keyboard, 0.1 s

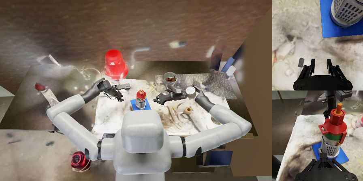R 126 945 488, -91 42 2, 2 0 100, 0. L -123 1052 565, 39 91 14, 24 5 -97, 30. Camera 1135, -1 86 52, 100 1 0

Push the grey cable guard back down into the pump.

L> a2 r1 w5 j1
